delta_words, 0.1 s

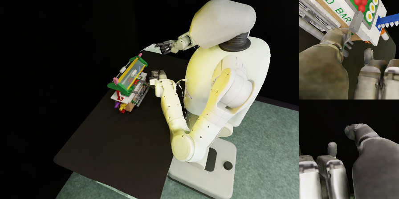R 53 680 1144, -98 5 -22, 11 -75 -65, 27, tips -32 -79 199, -28 -110 198, -15 -76 100, 4 -80 92, 22 -87 79. L -2 690 751, -80 41 44, 43 -12 89, 38, tips -36 81 196, -34 127 195, -12 79 98, 5 80 91, 24 86 80. Camera 863, 0 76 65, 100 0 0

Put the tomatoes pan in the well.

R right 0 tipaway 0 open 2t500500500i500501500l500500500 L right 8 up 3 near 4 open 3m500500500r500500500
